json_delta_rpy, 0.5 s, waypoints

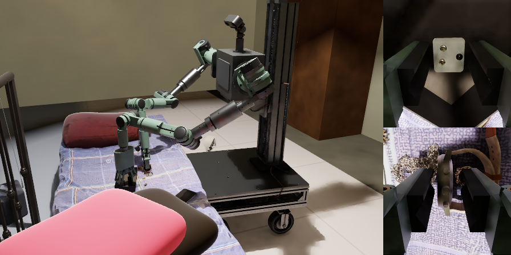R 551 25 46, -3 20 -98, 12 -97 -21, 23. L 664 186 26, 0 -1 -100, -83 -55 1, 33. Base. Camera 666 1674 858, -20 -92 -34, -98 21 0

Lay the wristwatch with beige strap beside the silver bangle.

{"right": {"position": {"x": -0.5, "y": 1.0, "z": 0.3}, "rotation": {"roll": 0.2, "pitch": -0.3, "yaw": 0.1}, "grip": 0.02}, "left": {"position": {"x": -0.4, "y": 0.0, "z": -0.4}}}
